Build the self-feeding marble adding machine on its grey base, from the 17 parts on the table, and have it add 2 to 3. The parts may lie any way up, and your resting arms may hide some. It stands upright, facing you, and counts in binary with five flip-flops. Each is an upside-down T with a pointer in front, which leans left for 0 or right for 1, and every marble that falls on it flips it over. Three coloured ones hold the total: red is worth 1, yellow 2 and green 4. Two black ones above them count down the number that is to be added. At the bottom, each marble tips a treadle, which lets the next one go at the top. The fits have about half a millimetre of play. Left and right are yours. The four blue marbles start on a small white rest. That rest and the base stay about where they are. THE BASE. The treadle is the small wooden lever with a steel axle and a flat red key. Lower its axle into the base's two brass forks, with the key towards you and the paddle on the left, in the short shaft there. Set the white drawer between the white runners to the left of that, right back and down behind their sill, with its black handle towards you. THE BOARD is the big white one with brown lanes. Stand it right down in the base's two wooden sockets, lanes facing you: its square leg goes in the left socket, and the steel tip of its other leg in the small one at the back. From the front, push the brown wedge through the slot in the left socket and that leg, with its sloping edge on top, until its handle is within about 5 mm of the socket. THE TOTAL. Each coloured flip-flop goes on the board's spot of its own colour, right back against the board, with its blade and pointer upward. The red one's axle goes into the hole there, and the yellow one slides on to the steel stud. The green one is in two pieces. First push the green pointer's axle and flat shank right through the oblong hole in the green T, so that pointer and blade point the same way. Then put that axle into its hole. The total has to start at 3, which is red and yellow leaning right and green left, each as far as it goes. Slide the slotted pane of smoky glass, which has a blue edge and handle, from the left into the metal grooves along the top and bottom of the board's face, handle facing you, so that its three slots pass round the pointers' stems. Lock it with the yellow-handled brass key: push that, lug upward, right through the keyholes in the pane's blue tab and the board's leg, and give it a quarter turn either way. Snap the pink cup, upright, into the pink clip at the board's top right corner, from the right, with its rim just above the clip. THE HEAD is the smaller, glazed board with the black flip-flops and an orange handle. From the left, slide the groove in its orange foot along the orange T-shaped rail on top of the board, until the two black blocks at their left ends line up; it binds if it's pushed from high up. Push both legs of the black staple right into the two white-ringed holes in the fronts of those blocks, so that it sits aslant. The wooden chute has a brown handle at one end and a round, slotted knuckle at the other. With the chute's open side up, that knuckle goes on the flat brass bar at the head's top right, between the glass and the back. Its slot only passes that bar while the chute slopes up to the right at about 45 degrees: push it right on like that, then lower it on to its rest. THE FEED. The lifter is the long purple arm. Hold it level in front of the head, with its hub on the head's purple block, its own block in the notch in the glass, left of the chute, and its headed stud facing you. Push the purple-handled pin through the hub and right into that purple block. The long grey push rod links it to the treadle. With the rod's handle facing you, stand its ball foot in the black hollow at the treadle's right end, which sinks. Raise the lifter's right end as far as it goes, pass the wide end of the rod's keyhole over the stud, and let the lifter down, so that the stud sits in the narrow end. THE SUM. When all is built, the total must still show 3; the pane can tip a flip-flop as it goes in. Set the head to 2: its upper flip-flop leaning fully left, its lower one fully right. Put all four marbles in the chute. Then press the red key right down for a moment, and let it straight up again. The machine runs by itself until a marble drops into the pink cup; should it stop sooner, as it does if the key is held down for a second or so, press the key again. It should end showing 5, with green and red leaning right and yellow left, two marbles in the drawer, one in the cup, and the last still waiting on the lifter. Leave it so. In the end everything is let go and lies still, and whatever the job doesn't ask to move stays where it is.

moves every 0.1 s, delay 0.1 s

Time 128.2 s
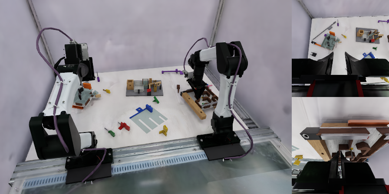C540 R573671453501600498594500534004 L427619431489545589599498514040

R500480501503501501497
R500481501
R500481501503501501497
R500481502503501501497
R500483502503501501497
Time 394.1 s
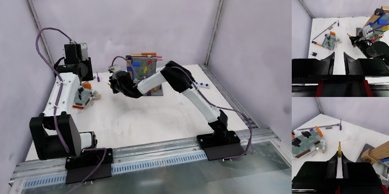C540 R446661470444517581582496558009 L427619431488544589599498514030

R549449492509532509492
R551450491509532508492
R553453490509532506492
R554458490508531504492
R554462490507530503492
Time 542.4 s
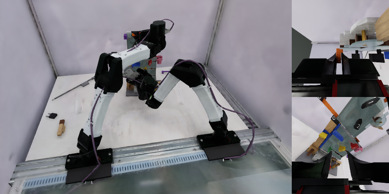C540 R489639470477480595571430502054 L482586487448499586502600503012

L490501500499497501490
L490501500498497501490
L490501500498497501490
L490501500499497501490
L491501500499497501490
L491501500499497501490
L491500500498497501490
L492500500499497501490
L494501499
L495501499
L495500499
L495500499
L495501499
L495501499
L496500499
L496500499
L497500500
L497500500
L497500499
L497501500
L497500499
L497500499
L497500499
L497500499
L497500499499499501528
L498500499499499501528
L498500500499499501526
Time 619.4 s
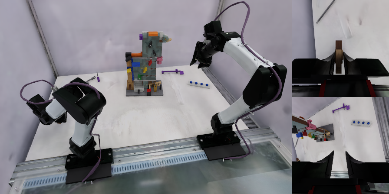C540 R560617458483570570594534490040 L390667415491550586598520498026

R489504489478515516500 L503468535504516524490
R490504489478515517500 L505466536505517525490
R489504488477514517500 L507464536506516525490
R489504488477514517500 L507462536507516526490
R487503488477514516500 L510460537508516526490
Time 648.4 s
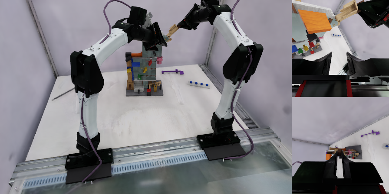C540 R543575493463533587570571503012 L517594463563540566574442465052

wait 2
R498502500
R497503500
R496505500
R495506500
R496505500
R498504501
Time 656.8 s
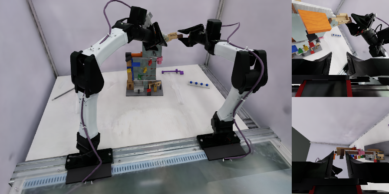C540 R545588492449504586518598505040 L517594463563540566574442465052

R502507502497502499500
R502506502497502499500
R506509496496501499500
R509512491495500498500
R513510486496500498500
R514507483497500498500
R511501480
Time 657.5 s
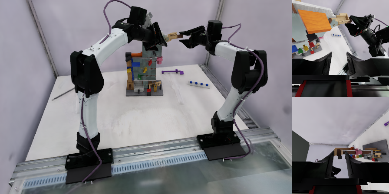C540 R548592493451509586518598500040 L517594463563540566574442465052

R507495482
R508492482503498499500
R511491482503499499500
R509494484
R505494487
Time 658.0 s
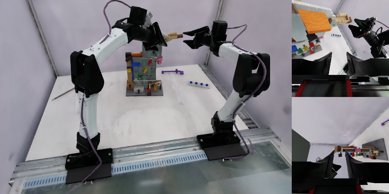C540 R552590489451508587518598501040 L517594463563540566574442465052

R500497489
R499501492
R499502493
R499502493
R500501494
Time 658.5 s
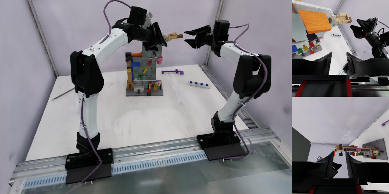C540 R553589487451507587518598502040 L517594463563540566574442465052

R500499495
R500498497
hold
hold
R500502501
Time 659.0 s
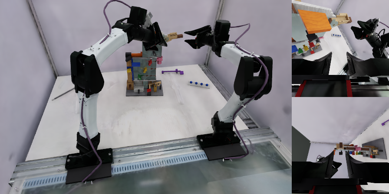C540 R553588485450507586519598503040 L517594463563540566574442465052

R500502501
hold
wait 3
L492482491506503498500
L484464482512506496500
L476447481519503496493
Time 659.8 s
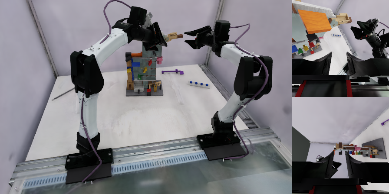C540 R553589485450507586519598503040 L517594463563540566574442464052

L471426480525500495493
L476431486523499495495
L480440492521497496500
L483452499517496497500
L483455503516494498500
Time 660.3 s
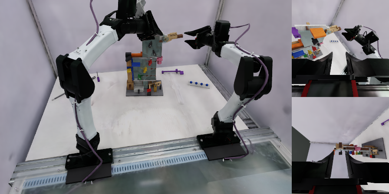C540 R553589485450507586519598503040 L511576457566522572570447452046

L481447502518493497500
L475432499523490495500
L469422497526488494500
L466434509524485495500
L465445521521483496500
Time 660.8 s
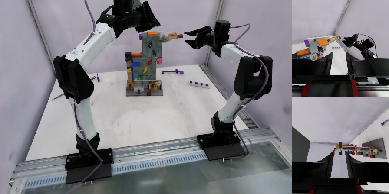C540 R553589485450507586519598503040 L506562460559506581573453451046

L471462521516485497500
L477485525510487500500
L483503529505489502500
L484517536502489504500
L484527540499488505500
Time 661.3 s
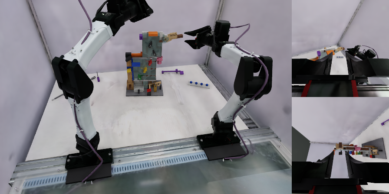C540 R553589485450507586519598503040 L498555468545494589579456457046

L482531542499487505500
L479529542500487505500
L475525541501486504500
L479515530502489503500
L479515528503489503500
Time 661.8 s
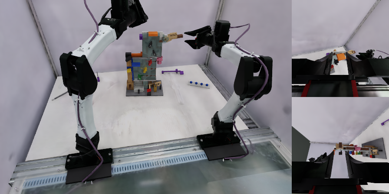C540 R553589485450507586519598503040 L491567483532499595586459471046

L478517529503489503500
L474521534502488504500
L478519529501490504500
L477523528500490504500
L477524526500490504500
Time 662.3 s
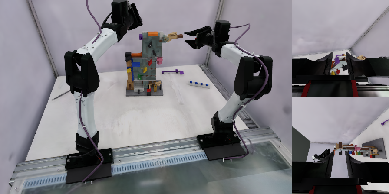C540 R553589485450507586519598503040 L485572492522499598590460480046

L474526529501489505500
L478522524500491504500
L477527524499491505500
L477528523499491505500
L473530525499490505500
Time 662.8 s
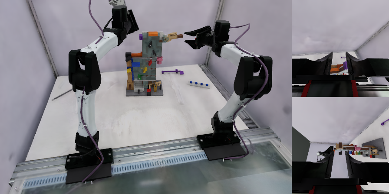C540 R553589486450507586519598503040 L478582500511500599592463490046

L477525521499492505500
L477529520498492505500
L476530519498492505500
L474532520499491506500
L470538522498490506500
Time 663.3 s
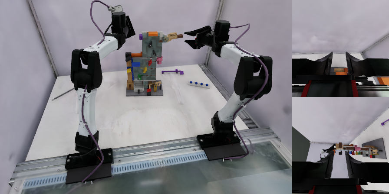C540 R553589486450507586519598503040 L471591507502503600594466499046

L468541522497490506500
L468541520497490506500
L475527514499492505500
L474526512499492505500
L473526512499492505500
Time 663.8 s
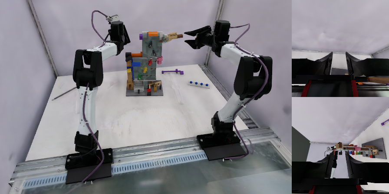C540 R553589486450507586519598503040 L461605514490507599595471511046

L469532513498491506500
L465540514497490506500
L464545512496490506500
L469538510496492506500
L469535508497492506500
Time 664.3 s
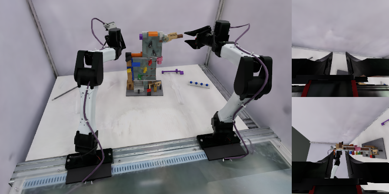C540 R553589486450507586519598503040 L451617518481510598595475521046

L468532507498491506500
L466535506497491506500
L473528504497492505500
L471531502497492505500
L470531501497492505500
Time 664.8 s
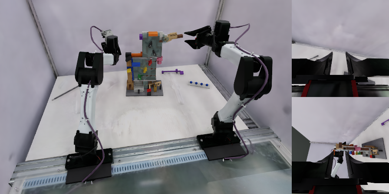C540 R553589486450507586519598503040 L441630521471512595593481531046

L466535501497491505500
L472530501497493504500
L470533499496493505500
L470532497496492505500
L467535497496491505500
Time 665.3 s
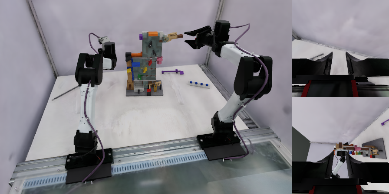C540 R553589486450507586519598503040 L433639521464514592591484538046

L472529497497493505500
L471532495496493505500
L470533493496492505500
L470531494496492505500
L466535492495491505500
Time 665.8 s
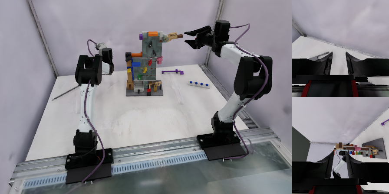C540 R553589486450507586519598503040 L423651520455516588588489547046

L466536490495491505500
L471530490495493504500
L479528491495496504500
L486524493496499503500
L491522494496500503500
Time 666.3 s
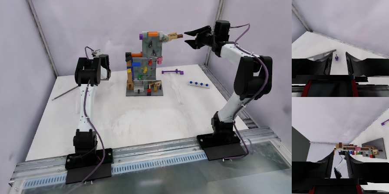C540 R553589486450507586519598503040 L414661517448519584584494553046

L493522495495501502500
L493521496495501502500
L494519496496501502500
L494518496496501502500
L498517495495503501500
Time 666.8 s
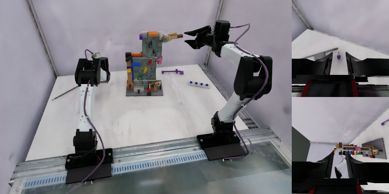C540 R553589486450507586519598503040 L413666516448520583584497554046

L501516495495504500500
L502514495495504500500
L501510496496503500500
L500507497497502500500
L499506497497501500500
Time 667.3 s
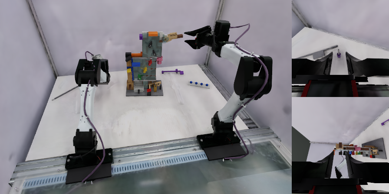C540 R553589486450507586519598503040 L413668515450523584585497552046

L498506497497501500500
L498506497497501500500
L498506497497501500500
L498506497497501501500
L498505497
L498503498
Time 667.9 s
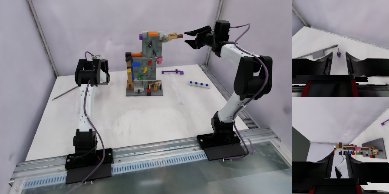C540 R553589486450507586519598503040 L413670515451524584586498551046

hold
hold
hold
hold
hold
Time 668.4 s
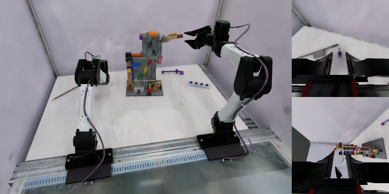C540 R553589486450507586519598503040 L413670514451525583586499551046

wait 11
L499507502
L499513503
L498516503
L497520503
L497519504
L497515505
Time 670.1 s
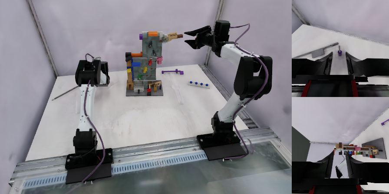C540 R553589486450507586519598503040 L413675514451526583586500551046

L498509505
L499507506
L499505507
L499505507
L498505507
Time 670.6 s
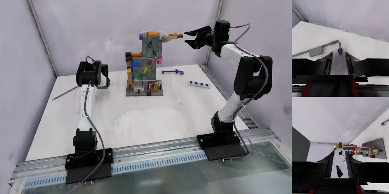C540 R553589486450507586519598503040 L412679514451526583586500551046

L498504507
L498500508503500499500
L499498508503500499500
L499497508503500499500
L499498507503500500500
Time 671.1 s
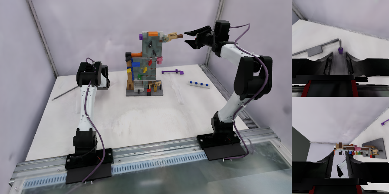C540 R553589486450507586519598503040 L412681514451527583586501551046

L500499507
L500499507
L500498506
L500497504
L500498502
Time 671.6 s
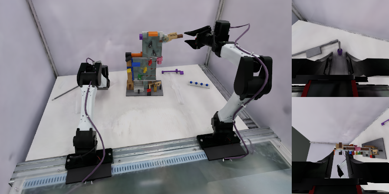C540 R553589486450507586519598503040 L412681516451525583586500551046

hold
hold
hold
L500500500500500499460
L502500500500500499460
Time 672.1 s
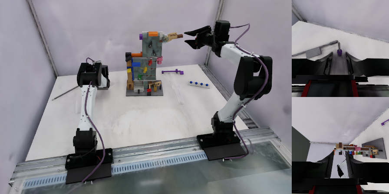C540 R553589486450507586519598503040 L412680516451524583586499551039

L501500500500500499467
L501500500500500500486
L501500500500500500486
L501500500500500500486
L502481501501500499490
L502463501502500498490
L508454497498501495490
L515445492495501492490
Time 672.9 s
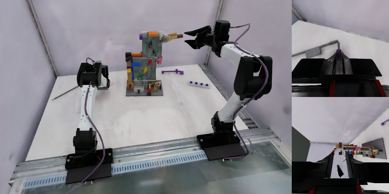C540 R553589486450507586519598503040 L412680515451527583586500551015

L519448484491501488490
L520458478488499485490
L520477470483498483490
L521494464478498483490
L520503459475498482490
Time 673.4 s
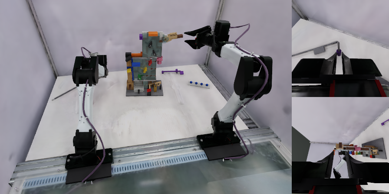C540 R553589486450507586519598503040 L416668511455544578585493553015

L517502456475497482490
L513497454476496482490
L509492454477495482490
L509494458479495485490
L508499461481496487490
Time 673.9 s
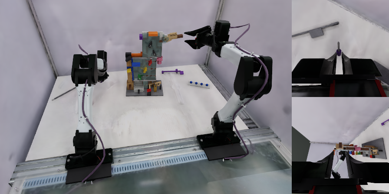C540 R553589486450507586519598503040 L421673499465572560581491557015

L508506463482496489490
L510512464481497490490
L512509462480497488490
L513508460478496486490
L514510454474496484490
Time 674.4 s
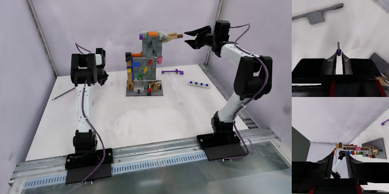C540 R553589486450507586519598503040 L424673492473583548579491561015

L515512449472496483490
L517512446470496482490
L519511443469496482490
L520509443469496482490
L520507442469496482490
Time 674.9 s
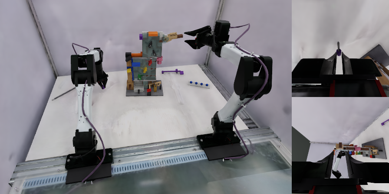C540 R553589486450507586519598503040 L428674482490597524574491566015

L520505441469496481490
L520502441469496481490
L520501442470496482490
L519499445471497483490
L517497454476498486490
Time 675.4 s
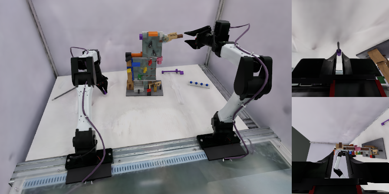C540 R553589486450507586519598503040 L432676470507600501571494570015

L515496459479499488490
L513496462481500489490
L512496464482500490490
L509496469484501492490
L507499473487501494490
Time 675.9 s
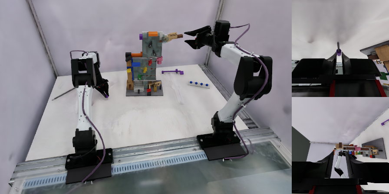C540 R553589486450507586519598503040 L436677463518597486569497572015

L506500476489501495490
L506502477490501496490
L506504477490501496490
L506507477490501497490
L506504479491501497490
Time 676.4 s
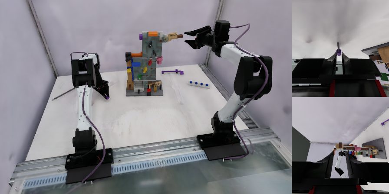C540 R553589486450507586519598503040 L437679462521596483569498573015

L505502479491501497490
L505500480491501497490
L505499480491501497490
L505499480491501497490
L505499480491501497490
L504499480491501498490
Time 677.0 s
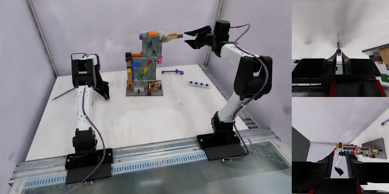C540 R553589486450507586519598503040 L437680461522596482569498573015

L503498483493501498490
L502497488495501499490
L501497494
L501496499
L500497501
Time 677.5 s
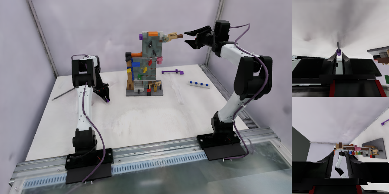C540 R553589486450507586519598503040 L438680456523594475569502572015

L500498502
L500498503
L500498503
L500498503
L499498503
L499498503
L499499503
L500499503
L500499503
L499499503
L499499503
L499499503
L500499502
hold
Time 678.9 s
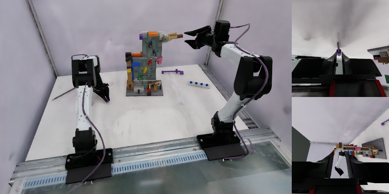C540 R553589486450507586519598503040 L438680456523594475569502572015

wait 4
L500502500
L501505500500501500490
L502508499
L502508498
L501508497
L502508495497501499490
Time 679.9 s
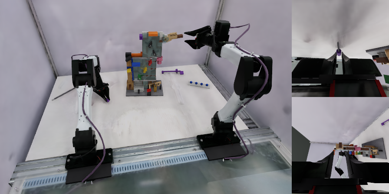C540 R553589486450507586519598503040 L438680458523595478569500572015

L502509494497501499490
L501509494497501499490
L502509494497501499490
L502509494496501499490
L502509493496501499490
L502509493496501499490
L502509493496501499490
L502509493496501499490
L502508493496501499490
L502508494497501499490
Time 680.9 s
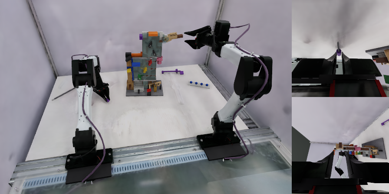C540 R553589486450507586519598503040 L438681458523595477570500572015

L501506496
L501504497
hold
hold
L501499501500500500529
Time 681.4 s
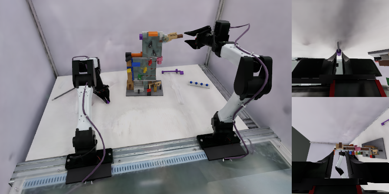C540 R553589486450507586519598503040 L438683456523594475570501571015

L501499501500500500529
L501500501500500500526
hold
hold
hold
